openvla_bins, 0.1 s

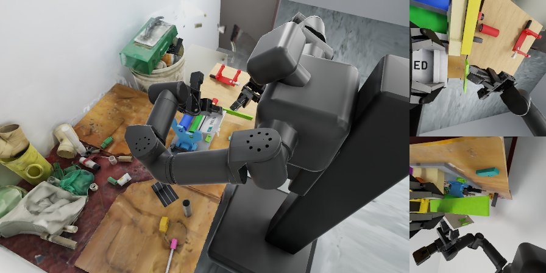R 132 -128 1200, -66 59 -46, 19 -46 -87, 26. L 44 -105 1104, 57 16 81, 82 -2 -57, 60. Camera 1028, 0 -58 -82

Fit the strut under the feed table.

128 131 124 117 134 131 0 128 128 128 128 128 128 44
